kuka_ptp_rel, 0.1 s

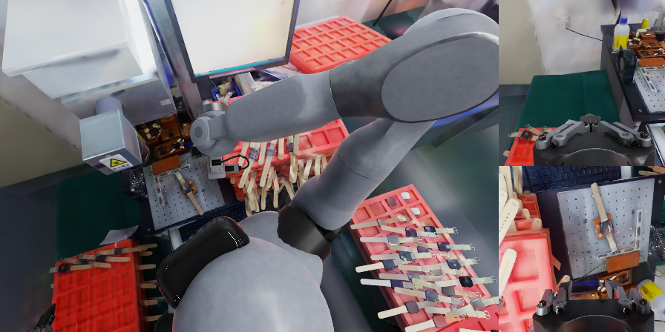R joints -69 -69 57 132 37 1 -39, 377 -129 500, 41 4 -91, 43 87 23, 51. L joints 151 -50 -116 -123 -63 24 43, 296 449 461, 73 -32 -60, -39 -92 1, 0. Camera 25 -31 1166, 31 -25 -92, -65 -76 -1

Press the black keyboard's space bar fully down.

R: PTP_REL {A1 2.76, A2 0.09, A3 -1.39, A4 0.90, A5 1.46, A6 0.76, A7 1.08}
R: GRIP(50.6)
